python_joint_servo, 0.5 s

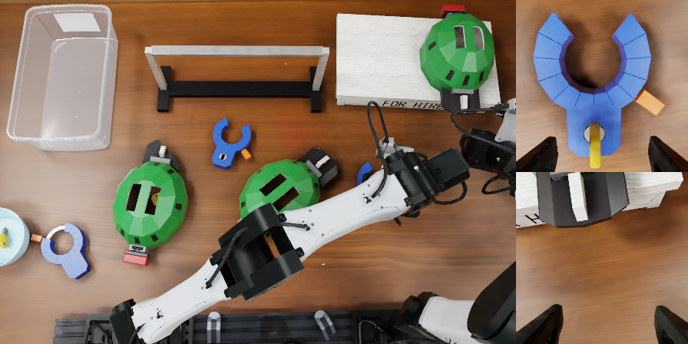R joints -34 87 52 -21 -16 -15, 341 -408 103, 59 -3 -81, -20 -97 -11, 59. L joints -64 144 133 -68 -9 -53, 246 -223 59, 21 -11 -97, -18 -98 7, 58. Camera 30 32 894, 31 -1 -95, -2 -100 0
right.servo_j([-0.585, 1.524, 0.907, -0.370, -0.280, -0.253])
right.gripper.move(0.059)
left.servo_j([-1.117, 2.521, 2.317, -1.179, -0.150, -0.933])
left.gripper.move(0.058)

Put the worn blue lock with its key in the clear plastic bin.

left.servo_j([-1.118, 2.623, 2.363, -1.217, -0.138, -0.936])
left.gripper.move(0.059)
